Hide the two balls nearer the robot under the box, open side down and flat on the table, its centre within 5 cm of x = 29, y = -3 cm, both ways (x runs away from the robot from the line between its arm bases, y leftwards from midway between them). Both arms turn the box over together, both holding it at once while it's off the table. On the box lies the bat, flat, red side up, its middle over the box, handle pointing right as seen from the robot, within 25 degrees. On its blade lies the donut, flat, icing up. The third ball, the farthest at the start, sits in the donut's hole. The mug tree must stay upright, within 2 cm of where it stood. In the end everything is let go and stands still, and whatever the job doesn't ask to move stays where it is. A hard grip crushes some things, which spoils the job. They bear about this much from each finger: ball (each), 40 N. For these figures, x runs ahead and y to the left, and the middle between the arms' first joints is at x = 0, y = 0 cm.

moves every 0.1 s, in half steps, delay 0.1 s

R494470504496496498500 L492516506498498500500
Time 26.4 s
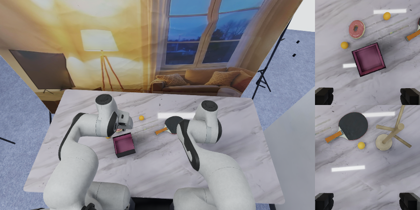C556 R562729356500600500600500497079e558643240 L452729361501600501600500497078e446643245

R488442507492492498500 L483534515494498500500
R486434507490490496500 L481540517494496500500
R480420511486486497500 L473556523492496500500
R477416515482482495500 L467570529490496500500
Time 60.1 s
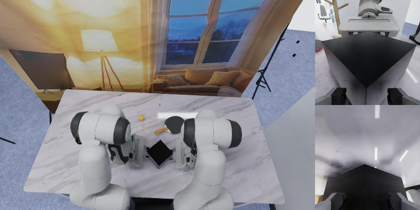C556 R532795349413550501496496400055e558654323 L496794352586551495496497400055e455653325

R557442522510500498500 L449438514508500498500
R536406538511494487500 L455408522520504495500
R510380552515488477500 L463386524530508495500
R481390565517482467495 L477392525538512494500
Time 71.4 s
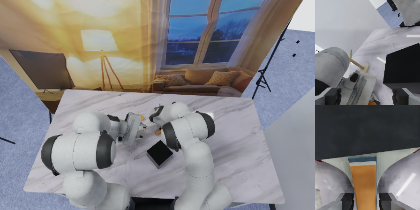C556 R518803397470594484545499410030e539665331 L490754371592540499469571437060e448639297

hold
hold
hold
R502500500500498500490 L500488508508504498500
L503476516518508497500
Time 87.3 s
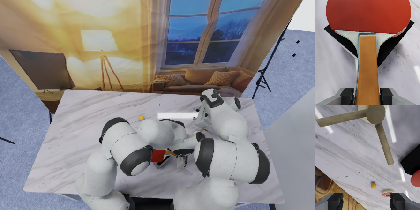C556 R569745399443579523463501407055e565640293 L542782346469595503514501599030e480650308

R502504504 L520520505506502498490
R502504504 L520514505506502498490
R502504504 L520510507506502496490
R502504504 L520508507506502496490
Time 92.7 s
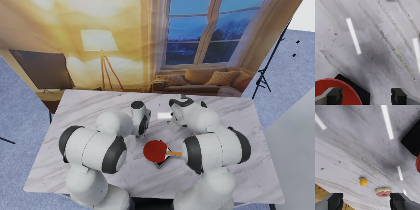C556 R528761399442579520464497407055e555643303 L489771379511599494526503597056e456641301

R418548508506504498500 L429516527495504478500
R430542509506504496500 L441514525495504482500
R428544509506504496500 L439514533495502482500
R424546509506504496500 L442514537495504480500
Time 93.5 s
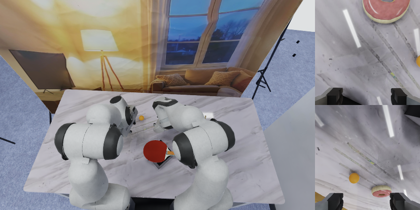C556 R506770400442579521464498407055e547648311 L468774388525596489530503595056e451643309

R418550508506504496500 L438518543495504476500
R430544505506504496500 L450516536497504478500
R428546505504504496500 L446518540497502478500
R426548505504504496500 L446522540497502476500
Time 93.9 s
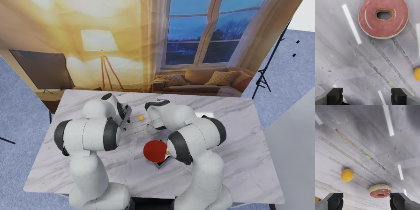C556 R495775400442579521464498407055e543651316 L457777393531594486532504595056e448646315

R420550506504504496500 L442524545497504476500
R434544505506504496500 L452520540499502478500
R430546503506504496500 L450524542499502478500
R426548503504506496500 L450526544499502476500
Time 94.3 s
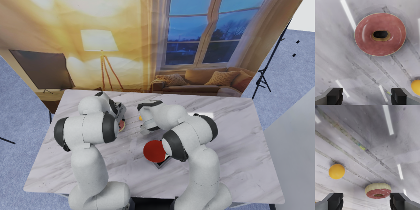C556 R482780400442578521464498407055e537657321 L447781398538591482533504594056e443652323

R418550504504506496500 L444528549497504474500
R432544503504504494500 L454524542499502478500
R428548503504504494500 L452528546499502478500
R428546503504506496500 L454528544501502478500
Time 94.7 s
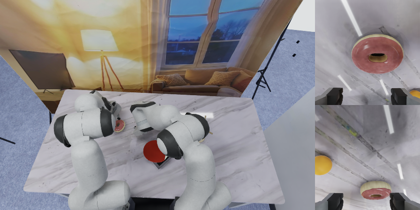C556 R473784401441578521465498407055e533661324 L438785402544587479535505593056e439657330

R430544503504508496500 L458526544501502478500
R436542501504508496500 L460522542501502478500
R452534500504506496500 L474514535503502482500
R462530500502506496500 L479510533503500482500
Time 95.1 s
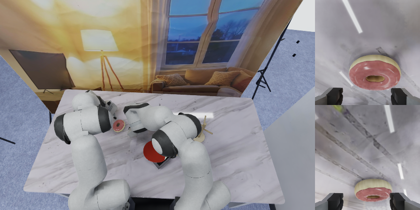C556 R463788401441578521464498407055e528667327 L430790406549584476537505593056e434664336

R470526499502506496500 L487504529505500484500
R474522499502506494500 L491502526505500486500
R476520497502508494500 L493500524505500486500
R476520495502508494500 L493498522505500486500
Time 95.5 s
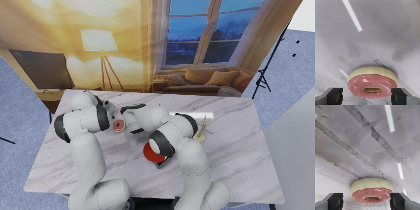C556 R458791402441578521465499406055e525670329 L426792409551582475538504593056e431668339

R478520495502506494500 L493498520505500486500
R478520493502506496500 L493498520505500486500
R480520495502508496500 L493498520505500488500
R486518495500508496500 L499494518505500488500
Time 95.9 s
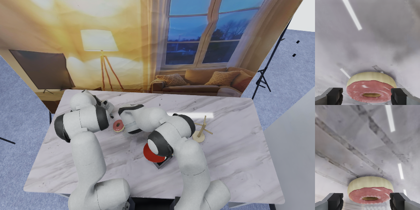C556 R455792402441578521465499406055e523672329 L424794410553581474538504592056e430671341

R492514494500508494500 L503492516506500490500
R496512492500508494500 L507490514506500490500
R498510492502506494500 L509488512506500490500
R498510492502506494500 L508486510506500490500
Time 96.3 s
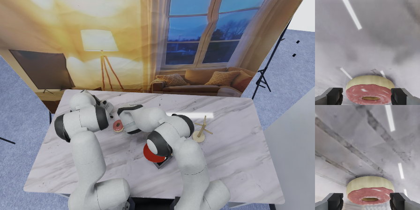C556 R454793402441578522464499407055e523673330 L423794411554580474538504592056e429672341

R498510492502506494500 L508486510506500492500
R496510492502506496500 L506488510506498492500
R496508494 L504492506504498494500
R498504498 L502494502
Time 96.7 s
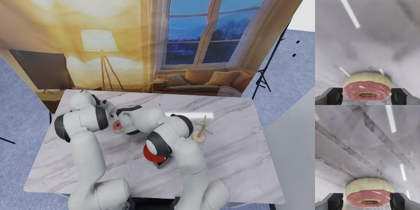C556 R453794401444579523461500408055e522674329 L424793412557579476538501592056e429672341

hold
R504498504
R504498504
R504498504
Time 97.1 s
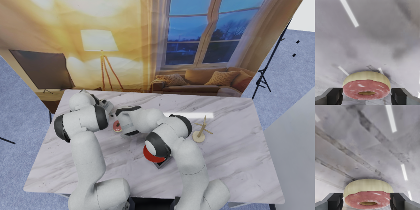C556 R453794401444579524461500408055e521674329 L424793412557578476538500593056e428672341

R504498502
R504498502
hold
hold
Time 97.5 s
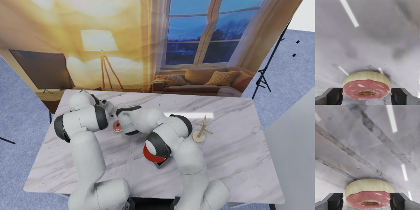C556 R453794401444579524461501408055e521674329 L424793412557578476538500593056e428672341

hold
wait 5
R496506490498498500500 L502512498
R491512484 L502524498
R491526486 L504538498
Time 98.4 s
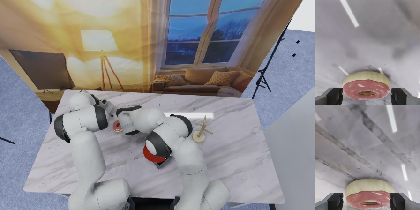C556 R453794401444579524461501408055e521674330 L424793412557578476538500593056e428672341

R494538490 L506550496
R496536496 L504548498
R492536502 L504550500
R488532507 L504546504
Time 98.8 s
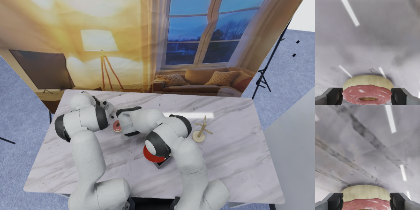C556 R453797399444579523462500407055e521676330 L425796411558578475538501592056e428674342

R488526509 L504538506
R484524509 L506534506
R482522509 L508532506
R482518509 L508528504
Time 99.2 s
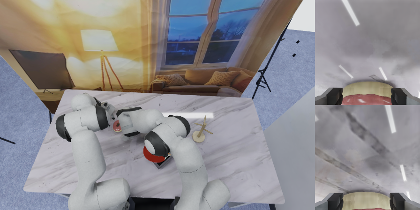C556 R452800400444579523462500407055e520678332 L426800410558577475538501593056e428676343

R480516509 L510528502
R478516509 L512526499
R482512509 L510524500
R486512507 L508522500
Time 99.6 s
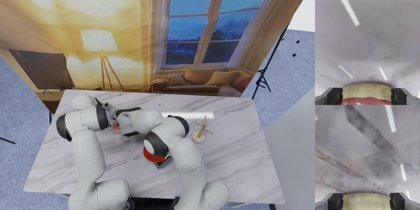C556 R450802400443579523462500407055e519680332 L428801410558577475538501592056e428676344

R490510504 L504520500
R492508504 L502518500
R494508504 L500516498
R494508504 L500512498
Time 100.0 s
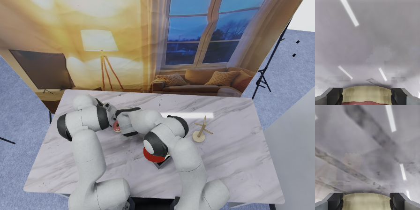C556 R449802401443579523462500407055e518681332 L428803410557578476538500593056e429676344

R494508504 L500506500
R498508504
R500506504
L500496502
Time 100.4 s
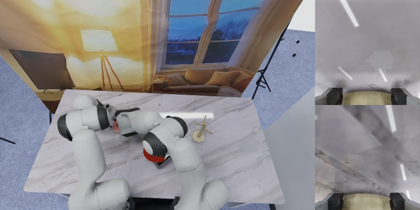C556 R449803401443579523462500407055e518682332 L428804410557578476538500593056e429677344

L500496502
L500496502
L500496502
L500496502
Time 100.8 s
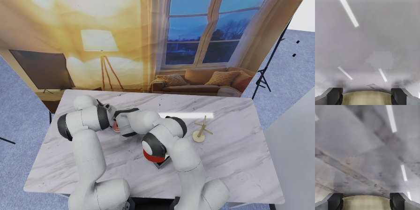C556 R449803401444579523462500408055e517682332 L428804410557578476538500593056e429677344

L500496502
L500496502
L498496502
L498496502
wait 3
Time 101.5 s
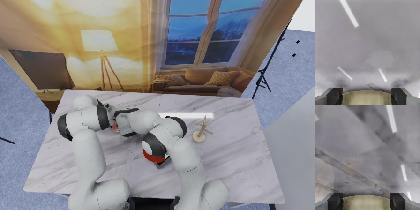C556 R449803401444579523462500408055e517682332 L428804411557579477538500593056e429677344

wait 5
R498496500 L504500496
R494496500 L508502494
R488496503 L514504491
R484496505 L520504489
R478496507 L523504487
R472496507 L527504485
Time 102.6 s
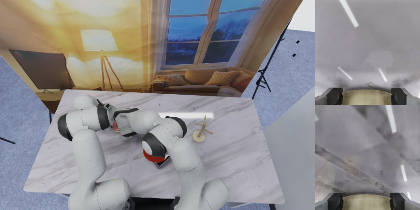C556 R448803402444580523462500408055e517682332 L429804410557578476538500592056e429677344

R466496507 L529500485
R460496508 L535498482
R458496508 L539494484
R454494508 L545492482
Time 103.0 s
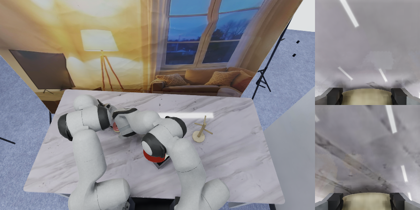C556 R448802403445580523462500408055e517682332 L429804410557579476538500592056e429676344

R456472508500498504500 L547462480
R456450506500498506500 L549434478
R477414489500494506500 L568402459496496496500
R499380470500490508500 L587378440494492496500
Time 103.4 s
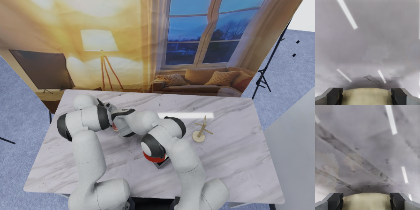C556 R447801404446581523462501408055e516681331 L429800411556580479538498593056e430673342

R499390466500490508500 L587404436492492496500
R514396451498486510500 L599426422490490496500
R523408441496484510500 L604452415490488494500
R533416432496480510500 L610468409490486494500
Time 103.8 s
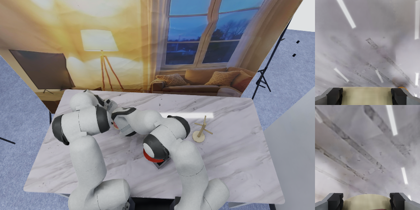C556 R451791401447582523463502407055e519673327 L435784407557581482535497594056e434661333

R520426447498482510500 L593488426490488496500
R524422445499482512500 L591488426492488500500
R526418443501482514500 L591484426492486500500
R533412436501480514500 L597480422494484500500
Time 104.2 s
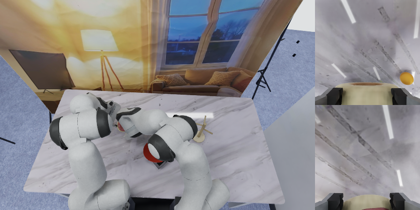C556 R460787395447583518469501405055e525664323 L444778399559579484529497596056e438654325

R518420447501482514500 L583486432494488502500
R522420443501482514500 L587488430494488502500
R525420439503482514500 L589488428494488502500
R535422434503480514500 L597490422494486502500
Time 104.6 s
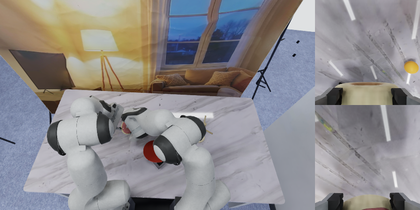C556 R469783389446583514474500403055e530657318 L452774392561578487524497597056e441648318

R520428445503484514500 L583496434494490504500
R523430441501484514500 L585498432494490504500
R527430439503484514500 L589498430494488504500
R535432432503482514500 L597500424494486502500
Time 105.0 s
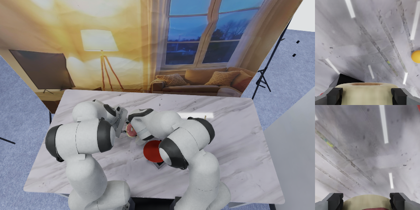C556 R478779382445583511479500402055e536651313 L461771385562578490519497598056e444644310

R520436443503484514500 L581504436494490504500
R523438441503484516500 L583504434494490504500
R525440439503484516500 L587504432494490504500
R535442434503482516500 L597506428494488504500
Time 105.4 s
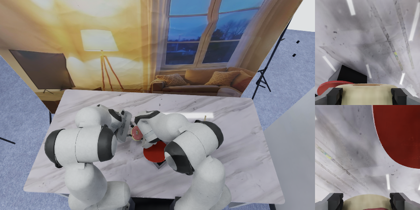C556 R488777375445583509484499401055e541647306 L471770377562578494513497599056e448641302

R520444443503484516500 L581508438494492504500
R521446441503484516500 L583508436494492504500
R523448439503484516500 L585508434494492504500
R533450434503482516500 L593510430494490504500
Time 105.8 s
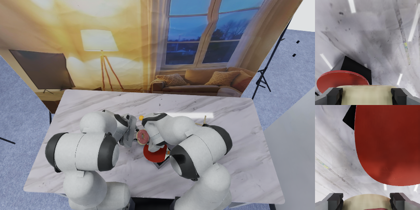C556 R498777368445583506488499401055e545643301 L480770370563578496509498600056e451639297

R518452445503484516500 L580510442494494504500
R520454443503484516500 L581508440494494504500
R518456445503486516500 L580508442494494502500
R516458445503486516500 L580508444496492502500
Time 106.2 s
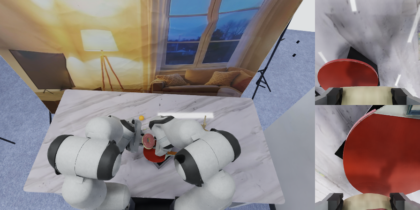C556 R507776362445583503491498400055e549641296 L489771363562578498505498600056e453639293

R512460447503486516500 L578508447496494502500
R498458456503488516500 L564506457
R490458462503488516500 L556504463
R485458469505488516500 L551502470496498502500
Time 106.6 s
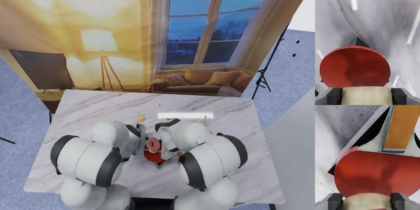C556 R514777357445583502494498400055e551640292 L496772358562579500502499600056e455638290

R481460471505488516500 L549502474
R481462471505488516500 L549500474
R479464473503490516500 L549500476
R479464473503490516500 L547498476496498500500
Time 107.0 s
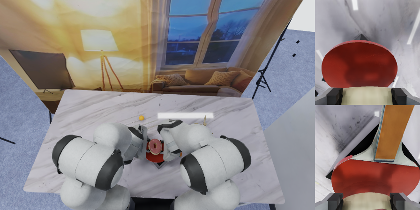C556 R517776355445583501495498400055e552639290 L499773355561579500501499600056e456638290

R477466473503490516500 L547498478
R477466475503488516500 L547498478
R473464477503490516500 L543496482
R467464481503490516500 L537496486
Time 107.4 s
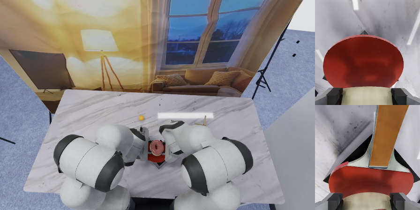C556 R519777353445583501496498400055e553639289 L501773353561579501500499600056e457638289

R463464484505490516500 L534494489
R461464486505490516500 L534494489
R461464486503490516500 L534494489
R461466484503490516500 L534494489
R463466484503492516500 L534494489
R463466486503492516500 L534494491
R463478484503492516500 L534510489
R463492484503492516500 L532526489
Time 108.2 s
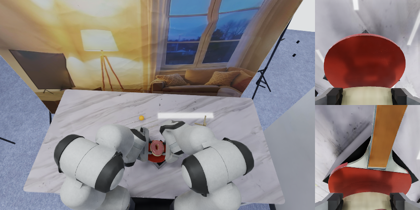C556 R520776353444583501496498400055e553639289 L501773353561579501500499600056e457638289

R463498482503492516500 L531534487
R463502484503492516500 L530540489
R463506486503494516500 L530542493
R463510488501494516500 L530540497
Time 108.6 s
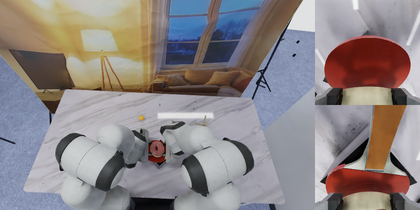C556 R520777352444583500498499400055e553639289 L501776352561579502499499600056e457639291

R466514492501496514500 L530538501
R466516494501496514500 L532534505
R468512495501496514500 L530528507
R468508497501496512500 L530520509
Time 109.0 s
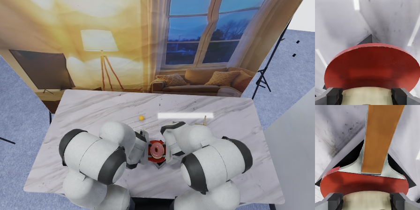C556 R520779351443582500498499400055e553639290 L500779350561579501499500600056e458639295

R480504501503496512508 L519514511500502498508
R492500504503496512508 L507510514500502498508
R506498504503496512514 L491506514500502498514
R524496507503498512509 L474506511500502498508
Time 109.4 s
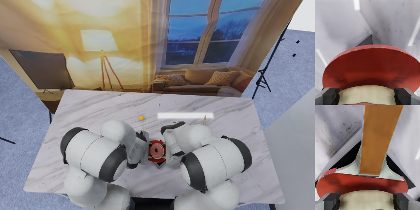C556 R520779350443582499499498400064e553639291 L501780350561579500499500600065e458640296

R534486506502498510506 L462496512500504498506
R542478506502498508500 L456486508
R530478503504498508500 L455462514
R516478499504498508500 L455436520
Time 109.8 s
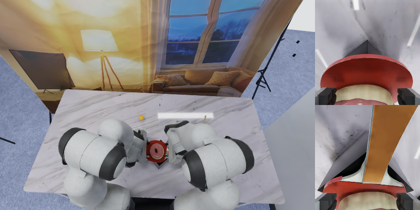C556 R525779352442581498499498400071e554639291 L496779353562579501500499600071e456639295

R504478498504498508500 L463432518
R498478496504498508500 L467456533498500502505
R498480496504498508500 L470490545498500504505
R500480496504498508500 L469518561496500506500
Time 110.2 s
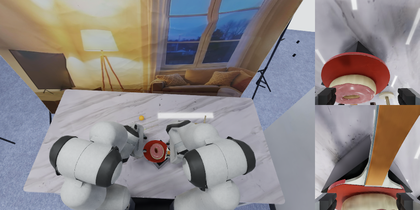C556 R525779352441581498499498400071e555639291 L492772358562579502500498600073e454638291

R502482496504500506500 L476526555494500504500
R504486494 L481542569492502506500
R504492494 L483554579490502508500
R502498494 L484564591493502512500
